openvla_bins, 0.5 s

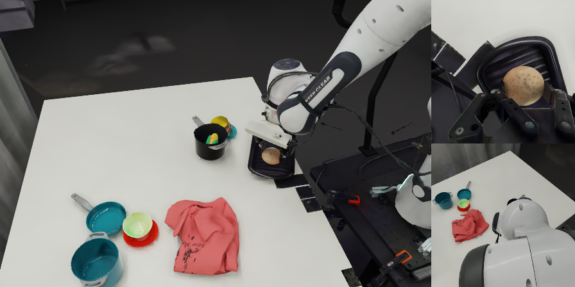R 187 39 1134, 0 72 69, -82 -39 41, 63. Camera 866, 0 -73 -69

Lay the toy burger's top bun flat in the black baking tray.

130 136 143 128 128 128 66
